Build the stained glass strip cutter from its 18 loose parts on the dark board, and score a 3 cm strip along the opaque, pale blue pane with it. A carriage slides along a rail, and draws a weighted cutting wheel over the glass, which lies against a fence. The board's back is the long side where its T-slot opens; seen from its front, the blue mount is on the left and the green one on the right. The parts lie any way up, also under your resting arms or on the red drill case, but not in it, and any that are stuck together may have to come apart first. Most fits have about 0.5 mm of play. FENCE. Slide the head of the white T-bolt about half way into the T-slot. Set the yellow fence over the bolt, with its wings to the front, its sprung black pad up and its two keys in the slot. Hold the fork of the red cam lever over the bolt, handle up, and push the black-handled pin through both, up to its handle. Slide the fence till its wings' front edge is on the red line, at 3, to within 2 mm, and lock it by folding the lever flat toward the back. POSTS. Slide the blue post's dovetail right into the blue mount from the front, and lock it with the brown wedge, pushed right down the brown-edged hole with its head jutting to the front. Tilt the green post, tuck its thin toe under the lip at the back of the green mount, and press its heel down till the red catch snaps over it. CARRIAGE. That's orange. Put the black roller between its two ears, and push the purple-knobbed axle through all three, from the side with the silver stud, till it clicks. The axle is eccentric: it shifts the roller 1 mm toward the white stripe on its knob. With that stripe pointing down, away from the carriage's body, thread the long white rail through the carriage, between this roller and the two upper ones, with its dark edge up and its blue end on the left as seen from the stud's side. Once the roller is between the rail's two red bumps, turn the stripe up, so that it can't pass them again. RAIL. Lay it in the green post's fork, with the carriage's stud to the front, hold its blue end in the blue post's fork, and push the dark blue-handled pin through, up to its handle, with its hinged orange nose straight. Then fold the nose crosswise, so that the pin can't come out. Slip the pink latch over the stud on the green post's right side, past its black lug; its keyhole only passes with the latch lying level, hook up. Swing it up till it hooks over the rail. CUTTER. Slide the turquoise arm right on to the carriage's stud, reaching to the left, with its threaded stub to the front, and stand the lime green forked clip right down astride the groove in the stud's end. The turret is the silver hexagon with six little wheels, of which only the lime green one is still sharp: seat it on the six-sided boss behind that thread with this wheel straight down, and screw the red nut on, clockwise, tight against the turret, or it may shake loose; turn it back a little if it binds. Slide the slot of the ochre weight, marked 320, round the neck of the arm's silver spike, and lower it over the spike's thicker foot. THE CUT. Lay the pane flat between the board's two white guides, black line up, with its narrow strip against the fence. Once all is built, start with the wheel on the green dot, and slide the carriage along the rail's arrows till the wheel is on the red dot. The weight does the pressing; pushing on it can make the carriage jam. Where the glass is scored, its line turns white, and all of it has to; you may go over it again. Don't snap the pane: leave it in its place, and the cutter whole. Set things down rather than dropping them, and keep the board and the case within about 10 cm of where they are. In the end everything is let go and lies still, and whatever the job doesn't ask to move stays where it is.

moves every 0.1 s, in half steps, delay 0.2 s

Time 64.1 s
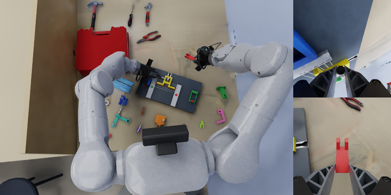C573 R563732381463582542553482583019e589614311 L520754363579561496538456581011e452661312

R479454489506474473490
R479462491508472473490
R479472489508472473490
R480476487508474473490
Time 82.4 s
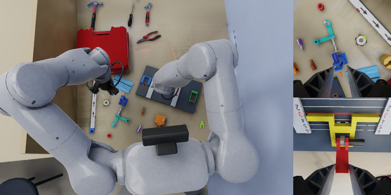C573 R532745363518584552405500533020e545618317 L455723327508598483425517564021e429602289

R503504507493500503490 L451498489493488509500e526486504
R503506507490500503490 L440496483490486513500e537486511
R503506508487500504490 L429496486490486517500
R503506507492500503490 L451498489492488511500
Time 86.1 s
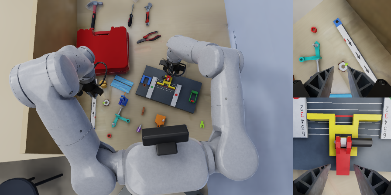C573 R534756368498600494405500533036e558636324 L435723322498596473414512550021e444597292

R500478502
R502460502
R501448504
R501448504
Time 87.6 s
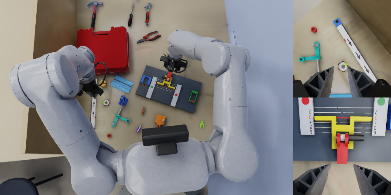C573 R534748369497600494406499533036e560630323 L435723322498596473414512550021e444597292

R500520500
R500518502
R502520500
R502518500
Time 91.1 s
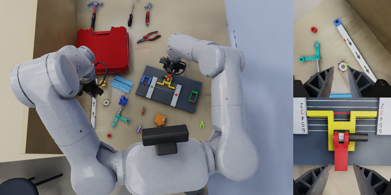C573 R534754370497600495406499533035e559635323 L435723322498596473414512550021e444597292

hold
R500482498
R502462500
R501442504
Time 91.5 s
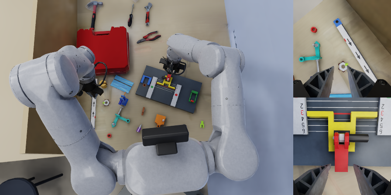C573 R534754369498600495406499533035e559634323 L435723322498596473414512550021e444597292

R499436504
R477462489497514506500
R459490474494526513500
R452508465494530515500
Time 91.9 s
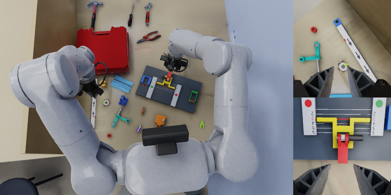C573 R534744369497600494406499535035e560628322 L435723322498596473414512550021e444597292

R454508465494532515500
R450506465492532517500
R452506465492532517500
R452508465492532517500
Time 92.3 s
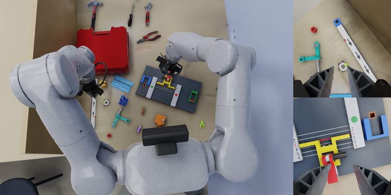C573 R524745362485598492417492555035e563627322 L435723322498596473414512550021e444597292

R453510463492530517500
R452510465492532517500
R453510463492532515500
R453508463492530515500e510504499
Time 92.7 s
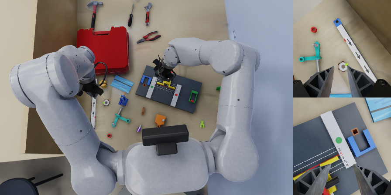C573 R514746356471595492434486574035e566628322 L435723322498596473414512550021e444597292

R451508461492530517500
R453510463492532515500
R453510461492532515500
R453508461492530517500
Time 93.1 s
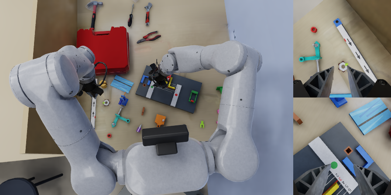C573 R504748350459591496455483588035e569629322 L435723322498596473414512550021e444597292

R453508459492530517500
R453510461492532517500
R451510459490532517500
R453510459490532517500
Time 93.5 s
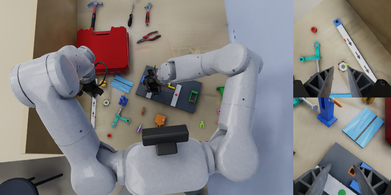C573 R494750343448585503479484596035e572634322 L435723322498596473414512550021e444597292

R451510459492530517500
R451510459490530515500
R452510457490530515500
R455510461492528515500
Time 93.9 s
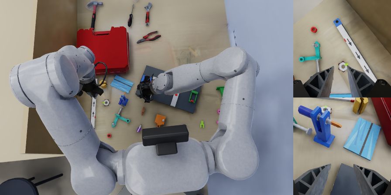C573 R484751337440579512504488599035e574641323 L435723322498596473414512550021e444597292

R461510462492524513500
R468508469492518511500
R479504477495508507500
R484504484497508504500
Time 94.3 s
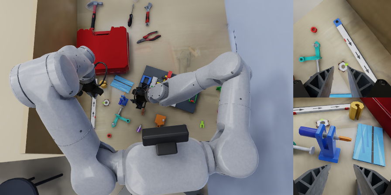C573 R477753331436574521525494597035e573650323 L435723322498596473414512550021e444597292

R482502485497510506500
R480500481497508506500
R484502486497506504500
R484500486497506504500
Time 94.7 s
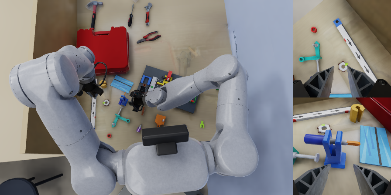C573 R474753329435572524532497595035e572654323 L435723322498596473414512550021e444597292

R486502488497506504500
R486502486497506506500
R487502490497506504500
R493502493
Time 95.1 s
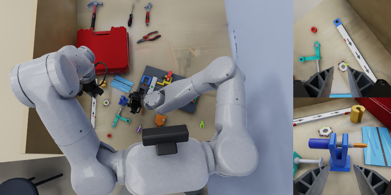C573 R471754327434570527537499593035e571656322 L435723322498596473414512550021e444597292

R495498495
hold
hold
hold
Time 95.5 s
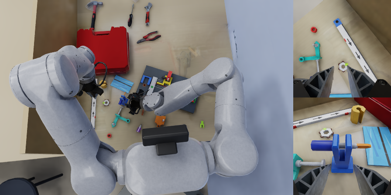C573 R470754326434570528539500592035e570658322 L435723322498596473414512550021e444597292

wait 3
R493508503
R487516508
R489512505
R489512505
R489512505
R489514505
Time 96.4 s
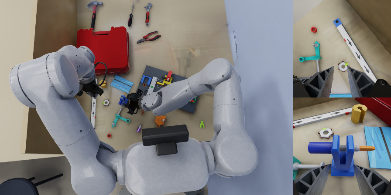C573 R468756327434570528539500592035e568659322 L435723322498596473414512550021e444597292

R492508503
R493508503
R493508503
R492510503
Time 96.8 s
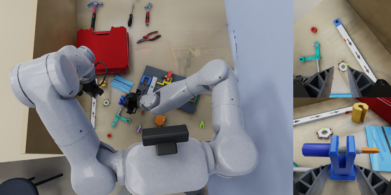C573 R466758328434570528539500592035e567661322 L435723322498596473414512550021e444597292

R489510505
R493508503
R498504502500500502465
R500502500500500502465
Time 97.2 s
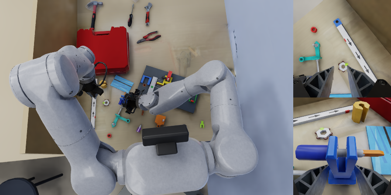C573 R465759329434570528539500592035e565662322 L435723322498596473414512550021e444597292

R502502500500500500477
R502502502500500500477
R502502502500500500477
hold
hold
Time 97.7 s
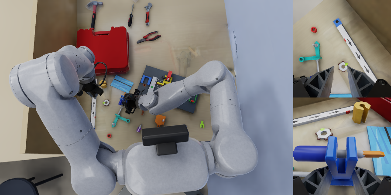C573 R464760328433569527538501592024e565662322 L435723322498596473414512550021e444597292

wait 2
R502462500
R502422500
R519432521
R545470539502498502490
R564496547502498498490
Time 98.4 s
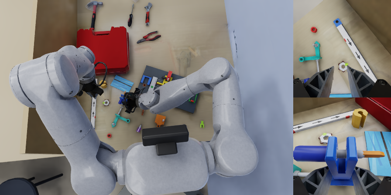C573 R466752328434570527538501592024e568658323 L435723322498596473414512550021e444597292

R544496532
R542496532502498500490
R550498533
R558498545500498500490
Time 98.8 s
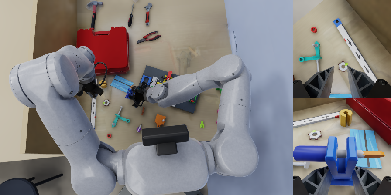C573 R475750335433570526536500593024e576652322 L435723322498596473414512550021e444597292

R543496536
R534502531
R527508522
R524510517502498500490
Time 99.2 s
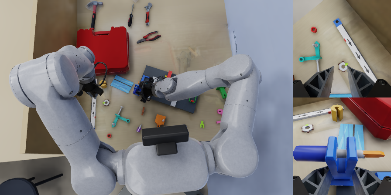C573 R485751342433570524535501594024e582650321 L435723322498596473414512550021e444597292

R518508513
R515506510
R511504510
R509504507
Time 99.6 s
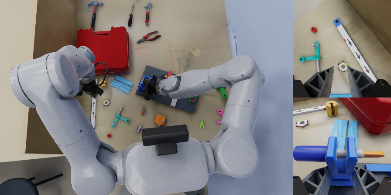C573 R489753345432570524534500594024e584650320 L435723322498596473414512550021e444597292

R507504507
R509504505
R507502505
R504502503
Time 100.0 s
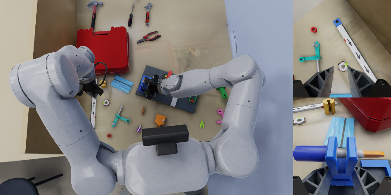C573 R491754346432570524534500594024e585650320 L435723322498596473414512550021e444597292

hold
hold
hold
hold
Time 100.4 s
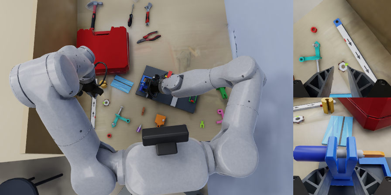C573 R492754347432570524534500594024e585650319 L435723322498596473414512550021e444597292

R500500502
R499502504
R501504504
R502504502
R502502502
hold
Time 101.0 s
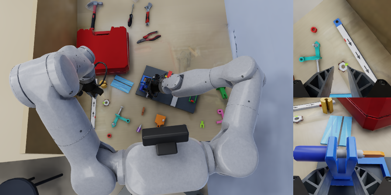C573 R493755348432569524534500594024e585651319 L435723322498596473414512550021e444597292

R501502504
R501502506
R501502506
R501500504
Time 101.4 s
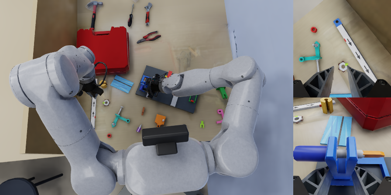C573 R493755348432569524533500594024e585651319 L435723322498596473414512550021e444597292

R503500507
R503502507
R505502509
R505502511
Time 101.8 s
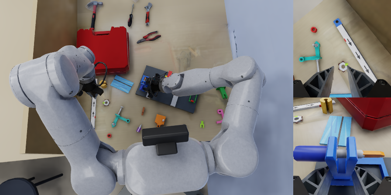C573 R493755348432569524533500594024e585651319 L435723322498596473414512550021e444597292

R504502513
R504502513
R505502509
R505502509
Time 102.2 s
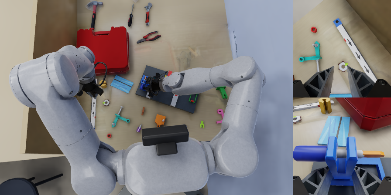C573 R493755350432569524533501594024e585651319 L435723322498596473414512550021e444597292

R505502509
R503502508
R503502508
R505502509
R505502509
R503502508
R503502508
R505502509
R505502509
R503502508
R503502508
R501502504
R500502498
R500500498
R502500500
R503502505
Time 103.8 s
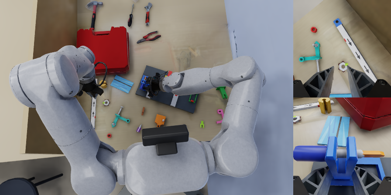C573 R493755350432569524533500594024e585651319 L435723322498596473414512550021e444597292

R503502507
R505502511
R503500508
R503500508
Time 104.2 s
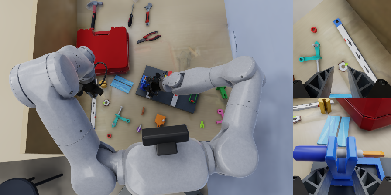C573 R493755350432569524533500594024e585651319 L435723322498596473414512550021e444597292

R503502508
R503502508
R503502508
R503500508
R503500508
R503502508
R503502508
R503500508
R503500508
R503502508
R503502508
R503500508500500498514
R503500508500500498508
R503500507502500498506
hold
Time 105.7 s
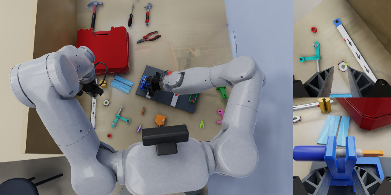C573 R494755351432569523533501594029e585651320 L435723322498596473414512550021e444597292

hold
hold
R499502494
R499502490
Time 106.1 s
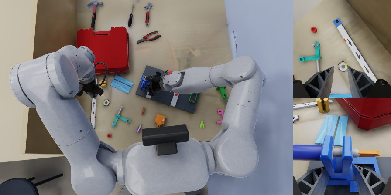C573 R494755351432569524533500594032e585651320 L435723322498596473414512550021e444597292

R500502488
R500504488
R504502501
R509502511
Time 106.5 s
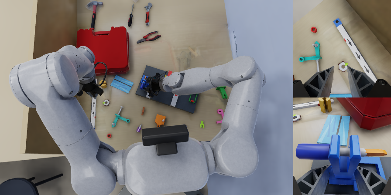C573 R494755349432570524533500595032e585651320 L435723322498596473414512550021e444597292

R509502520
R511502524
R511500524
R509500523
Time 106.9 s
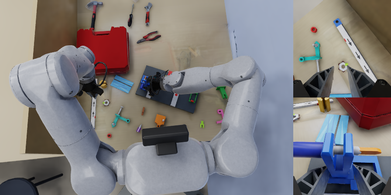C573 R494755351432570523532500595032e585651320 L435723322498596473414512550021e444597292

R509500523
R507500521
R504498515
R502498512
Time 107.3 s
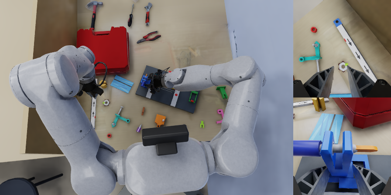C573 R496756355432570523532500595032e585651320 L435723322498596473414512550021e444597292

R502498514
R504498517
R502500514
R501500508
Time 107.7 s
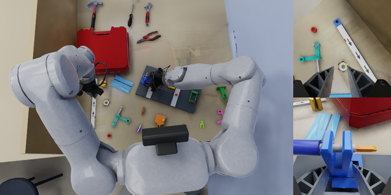C573 R497756357432570523532500595032e585651320 L435723322498596473414512550021e444597292

R499498504
hold
hold
hold
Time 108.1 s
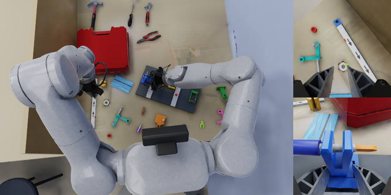C573 R497756359432570524533500595032e585651320 L435723322498596473414512550021e444597292

R498498498
R497498493
R495500491
R497500492
R499500496
hold
R503500505
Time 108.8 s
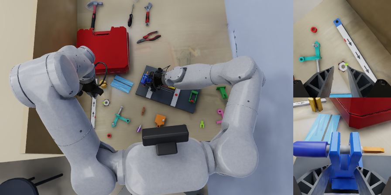C573 R497756357432570524533500595032e585651320 L435723322498596473414512550021e444597292

R505500509
R505500511
R505500511
R505500511
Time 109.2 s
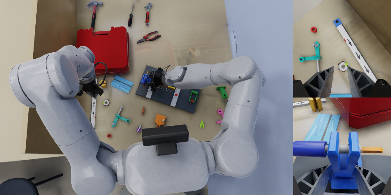C573 R497756358432570523532500595032e585651320 L435723322498596473414512550021e444597292

R503500510
R501500508
hold
hold
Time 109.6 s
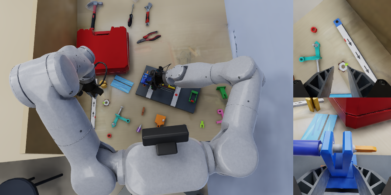C573 R498756359432570523532500595032e585651320 L435723322498596473414512550021e444597292

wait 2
R502500502500502500508
R502500502500502500508
R519480493500500500505
R538462485
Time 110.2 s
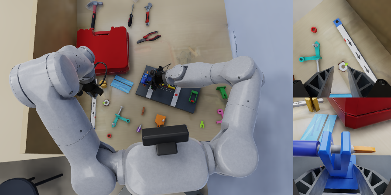C573 R498756360432570524533500594037e586651319 L435723322498596473414512550021e444597292

R552452487
R553452485
R510436489497502493540
R467420493493504489540
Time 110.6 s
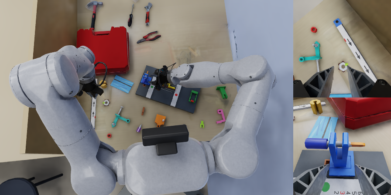C573 R504748357432570524533500595039e591645317 L435723322498596473414512550021e444597292

R432426498495502489529
R426450494496502487510
R431468488496500485500
R427482488496500485500
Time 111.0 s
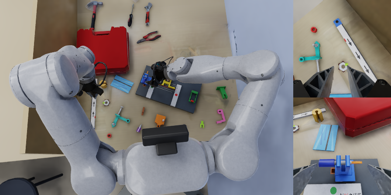C573 R499736357439576523537501593081e590636317 L435723322498596473414512550021e444597292

R424494491494502483500
R427500490494500485500
R429514490494500485500
R431532490494502485500
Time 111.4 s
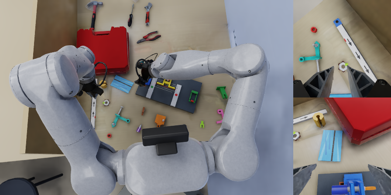C573 R485733356449583521540501592082e577633321 L435723322498596473414512550021e444597292

R433536487494500487500
R447548487495500489500
R459558492497500492500
R469562490497500492500
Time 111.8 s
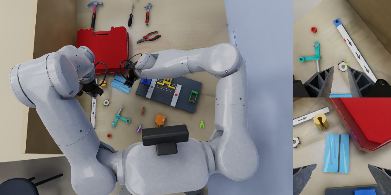C573 R473739355458589519542501591082e562637324 L435723322498596473414512550021e444597292

R481544489497500493500
R487536490
R491536495498500498500
R493536493497500495500
